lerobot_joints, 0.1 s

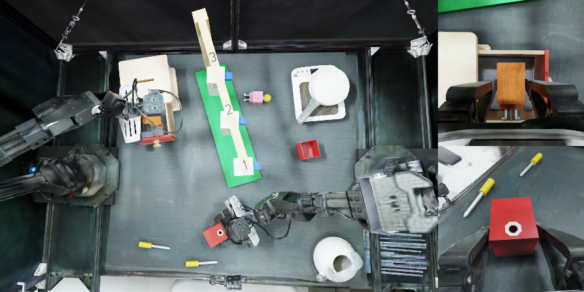R joints 11 31 30 -26 -43 13, -169 48 28, -46 81 -36, 87 49 -1, 53. L joints 43 -20 45 -14 48 40, 163 242 113, 5 -32 -95, -99 -16 0, 35. Camera 3 2 851, 11 5 -99, 1 -100 -5
{"right_j1.pos": 10.5, "right_j2.pos": 31.2, "right_j3.pos": 30.3, "right_j4.pos": -25.6, "right_j5.pos": -43.2, "right_j6.pos": 12.8, "right_grip.pos": 81, "left_j1.pos": 42.7, "left_j2.pos": -20.0, "left_j3.pos": 45.2, "left_j4.pos": -13.8, "left_j5.pos": 47.9, "left_j6.pos": 40.4, "left_grip.pos": 55}

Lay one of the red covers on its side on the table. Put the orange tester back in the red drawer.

{"right_j1.pos": 10.4, "right_j2.pos": 31.0, "right_j3.pos": 30.3, "right_j4.pos": -25.8, "right_j5.pos": -43.1, "right_j6.pos": 13.0, "right_grip.pos": 100, "left_j1.pos": 42.8, "left_j2.pos": -17.6, "left_j3.pos": 47.5, "left_j4.pos": -14.9, "left_j5.pos": 43.3, "left_j6.pos": 42.4, "left_grip.pos": 37}
